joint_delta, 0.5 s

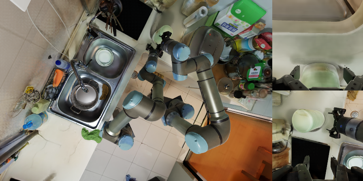R joints 84 -94 100 -120 -94 -53, 566 -200 549, 38 -10 -92, -66 66 -35, 46. L joints 35 -46 103 -192 -87 -3, 563 -279 232, 46 -54 -71, 77 64 0, 87. Camera 478 213 1555, -14 -15 -98, -39 -90 19

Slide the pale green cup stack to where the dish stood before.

R500500500500500500501 L504519470511493507472
